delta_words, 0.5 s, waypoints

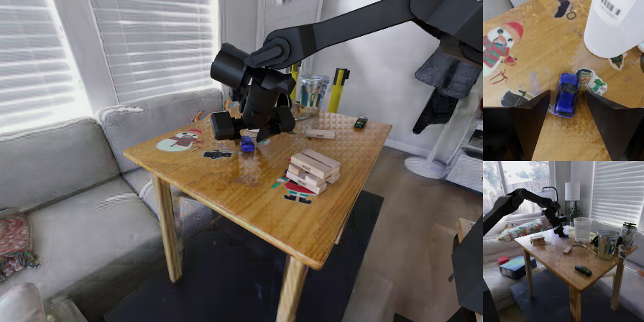R 16 245 504, -17 86 48, 95 1 32, 54. Camera 264, 0 52 86, 100 0 0

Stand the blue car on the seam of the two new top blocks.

R left 1 down 3 tipaway 0 close 31
